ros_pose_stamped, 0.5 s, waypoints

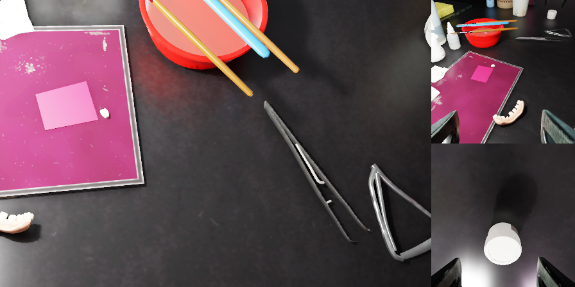R 290 -473 59, 2 0 -100, -98 -19 -2, 59. L 242 65 116, 43 -85 -31, -89 -46 1, 65. Camera 3 3 713, 39 -25 -89, -15 -97 20
right_pose: {position: {x: 0.2902, y: -0.4734, z: 0.0585}, orientation: {x: -0.773, y: 0.635, z: -0.008, w: 0.005}}
right_gripper: {position: 0.0588}
left_pose: {position: {x: 0.2425, y: 0.0647, z: 0.1158}, orientation: {x: 0.694, y: -0.419, z: 0.497, w: 0.310}}
left_gripper: {position: 0.0646}

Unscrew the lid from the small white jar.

right_pose: {position: {x: 0.2875, y: -0.4698, z: 0.0388}, orientation: {x: -0.774, y: 0.633, z: 0.000, w: 0.003}}
right_gripper: {position: 0.0579}
left_pose: {position: {x: 0.2425, y: 0.0649, z: 0.1161}, orientation: {x: 0.694, y: -0.419, z: 0.497, w: 0.310}}
left_gripper: {position: 0.0640}
